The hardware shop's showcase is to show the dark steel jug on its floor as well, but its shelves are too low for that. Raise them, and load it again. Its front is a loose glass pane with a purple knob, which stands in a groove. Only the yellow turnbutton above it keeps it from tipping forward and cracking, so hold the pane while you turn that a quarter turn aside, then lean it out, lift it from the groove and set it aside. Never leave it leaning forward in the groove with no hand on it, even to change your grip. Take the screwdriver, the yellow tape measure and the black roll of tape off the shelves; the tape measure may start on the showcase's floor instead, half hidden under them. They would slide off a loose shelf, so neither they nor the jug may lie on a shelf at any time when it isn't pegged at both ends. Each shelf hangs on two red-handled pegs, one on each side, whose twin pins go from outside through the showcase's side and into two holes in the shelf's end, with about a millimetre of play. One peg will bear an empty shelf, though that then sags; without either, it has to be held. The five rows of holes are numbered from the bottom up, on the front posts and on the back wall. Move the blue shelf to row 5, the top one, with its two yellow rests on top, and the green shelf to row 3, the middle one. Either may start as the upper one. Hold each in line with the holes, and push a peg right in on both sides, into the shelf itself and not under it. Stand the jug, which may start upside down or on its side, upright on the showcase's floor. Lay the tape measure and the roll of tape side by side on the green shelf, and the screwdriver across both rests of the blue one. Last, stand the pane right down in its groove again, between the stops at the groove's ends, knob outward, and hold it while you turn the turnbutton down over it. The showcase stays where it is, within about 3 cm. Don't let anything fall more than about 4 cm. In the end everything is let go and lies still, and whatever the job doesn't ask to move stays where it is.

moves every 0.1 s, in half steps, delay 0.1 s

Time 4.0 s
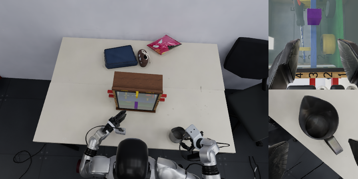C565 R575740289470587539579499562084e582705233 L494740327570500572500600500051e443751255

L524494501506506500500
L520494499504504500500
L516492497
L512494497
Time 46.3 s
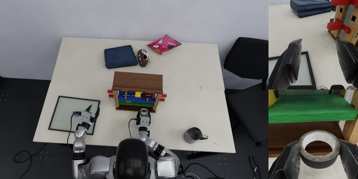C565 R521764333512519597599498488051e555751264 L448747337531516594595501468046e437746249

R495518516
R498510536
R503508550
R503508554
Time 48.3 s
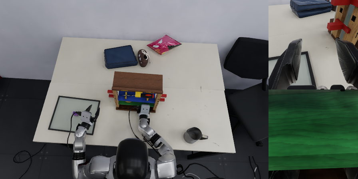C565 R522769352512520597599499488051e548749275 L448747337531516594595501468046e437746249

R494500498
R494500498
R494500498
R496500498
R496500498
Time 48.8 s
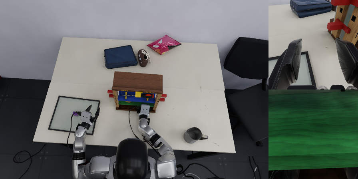C565 R522769352512519597599499488051e548749275 L448747337531516594595501468046e437746249

hold
hold
hold
hold
R500502500500500500514 L522502501498496500531
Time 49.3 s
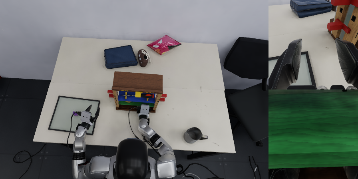C565 R522769352511519598599498489051e548749275 L448747337531516594595501468046e438746249

R500502500500502500513 L544506502498492500531
R499500482500500500509 L572510502496490500518
R498500462 L584512502498488500500
R496494458 L578510500498490500500
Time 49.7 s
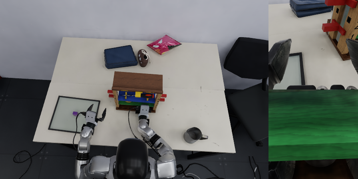C565 R522770349511520597599499489063e548750273 L457747338525517595597501474076e441749250

R494490456 L580512500496490502500
R496490452 L584510500496490502500
R495492450 L586512500496492500500
R502486458504498494500 L588514498496492500500
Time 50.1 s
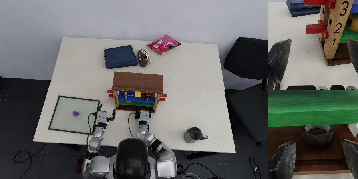C565 R521769341511520597599499489063e551751268 L470749338518518597598501482076e448753253

R510484465505496488500 L590514497496490502500
R514484469505496484500 L590512497496490502500
R519480475505494480500 L590510497496492502500
R525476481507492474500 L592514497496492502500
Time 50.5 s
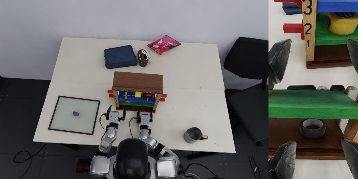C565 R523767336510516598599492491063e555750265 L482750338511520597599501489076e457756257

R529476485507492472500 L592512497496492502500
R535474482508492468500 L566508495
R541470480510490463500 L538502494
R547466480512490457500 L520500495
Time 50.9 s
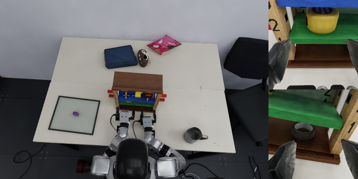C565 R530762333507509599596471496063e564746263 L492752338504522597600502495076e466757260

R543464480512488457500 L516496497
R543466482510488457500 L516496497
R543468484510488457500 L516494495
R540472490508490458500 L514496497
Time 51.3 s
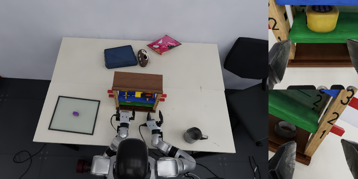C565 R539756330500502600585447501063e574738261 L493752338505522597600503494076e466757260

R540474494506490456500 L510496497
R540476500506492456500 L506496500
R540478502504492454500
R536482506504492456500
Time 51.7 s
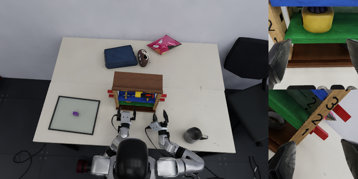C565 R545752329494501600570429505063e580731260 L494752338506522597600502493076e466757260

R537482510504492454500
R535482514504492454500
R537484516502494452500
R537486516502494452500
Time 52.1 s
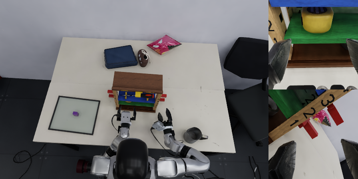C565 R551749331487503599546411509063e583722260 L494752338506522597600502493076e467757260

R537486516502494452500
R535488516502496454500
R535492514500498460500
R531492512500498466500
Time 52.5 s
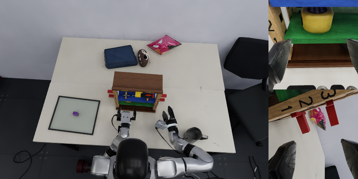C565 R554747333483506598525404510063e585717261 L494752338506522597600502493076e467757260

R526494509501500478500
R523492511503500478500
R525492511503500476500
R529490513503500472500
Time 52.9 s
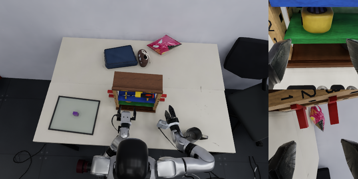C565 R557746334481509598512401511063e585714261 L494752338506522597600502493076e467757260

R531492510501500474500
R524492509501502482500
R518492507501502488500
R514492507504502494500
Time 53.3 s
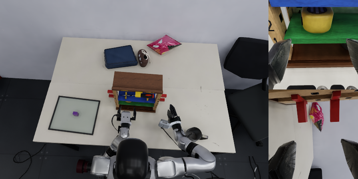C565 R559746334480512597500401512063e585712261 L494752338506522597600502493076e467757260

R514492505504504494500
R514492505504504496500
R514492505504504496500
R508494506
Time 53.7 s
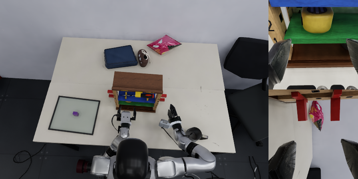C565 R560746335481512597499401512063e585712261 L494752338506522597600502493076e467757260

R508494504
R506496502
hold
hold
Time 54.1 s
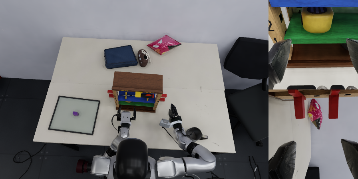C565 R561745335482511598498401511063e585711261 L494752338506522597600502493076e467757260

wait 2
L501500520
L504500538
L505504552
L501508552
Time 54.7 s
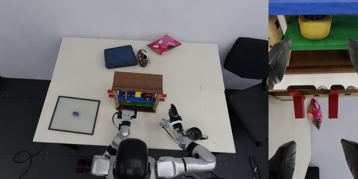C565 R561745335482511598498401510063e585711261 L496751342507521598600503492076e468757263

L498508536
L498508530
L499504528
L500502530
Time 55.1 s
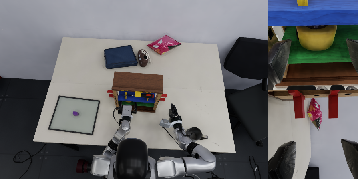C565 R561745335482511598498401510063e585711261 L496751348506521597600503493076e469756268

L499502520
L499502516
L499500516
L499500520
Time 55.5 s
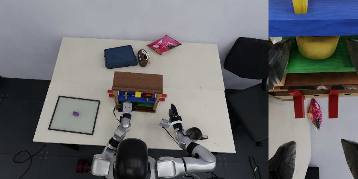C565 R561745335482511598498401510063e585711261 L496752352506522597600503493076e470755271

L499500520
L499500520
L499498512
L498498506
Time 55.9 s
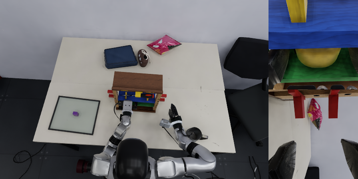C565 R561745335482511598498401510063e585711261 L496752355506522597600504493076e470754273

L498498504500500498475
L498498504500500498475
L498498504500500498485
L500498502500500498495
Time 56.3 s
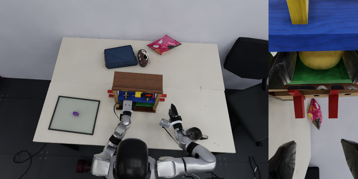C565 R561745335482511598498401510063e585711261 L496752355506522597600503493057e471754274

L500498502502500498495
L500498502502500500495
L500498502500500500505
hold
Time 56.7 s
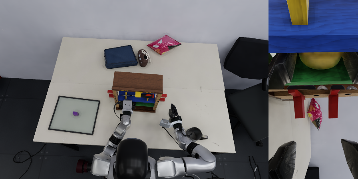C565 R561745335482511598498401510063e585711261 L496752355506522597600503493057e471754274

hold
hold
hold
L498494494502500500490
L497488490
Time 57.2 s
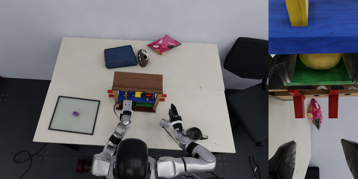C565 R561745335482511598498401510063e585711261 L496752355506523597600503493057e470754273

L497488472
L496490456
L497494438
L498490428
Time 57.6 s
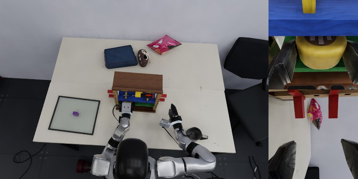C565 R561745335482511598498401510063e585711261 L495752350506523597600502494057e469756270

L498488422
L496488422
L499490450
L503488478
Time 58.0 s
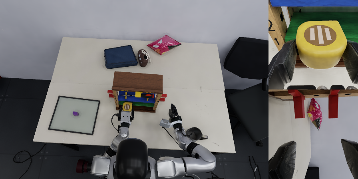C565 R561745335482511598498401510063e585711261 L494751336506523597600503493057e467757259

L504516496
L502544498
L502566498
L504570498
